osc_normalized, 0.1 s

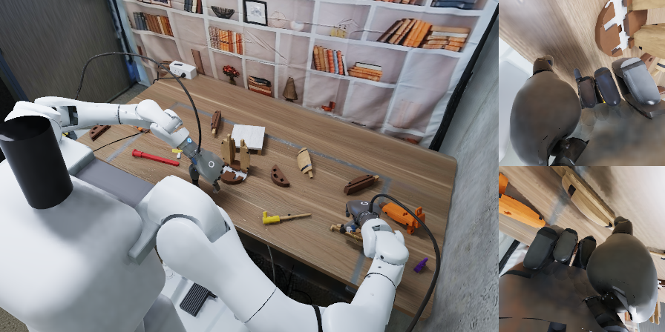R 444 -456 49, 9 0 -100, -100 0 -9, 53, tips -67 -133 233, -64 -198 232, -28 -136 138, -7 -141 132, 7 -152 120. L 360 40 49, 19 24 -95, 36 -92 -16, 47, tips -69 138 222, -69 197 222, -32 148 126, -15 158 120, 5 162 111. Camera -231 -439 965, 60 31 -73, 46 -89 0

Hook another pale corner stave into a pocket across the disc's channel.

[0.003, 0.002, -0.024, -0.001, 0.004, 0.001, -0.18, 0.000, 0.000, 0.000, 0.000, 0.000, 0.000, 0.000, 0.000, 0.000, 0.000, 0.000, 0.000, 0.000, 0.000, 0.000, 0.000, 0.000, 0.000, 0.000, 0.000, 0.000, -0.04, 0.000, 0.000, 0.000, 0.000, 0.000, 0.000, 0.000, 0.000, 0.000, 0.000, 0.000, 0.000, 0.000, 0.000, 0.000]
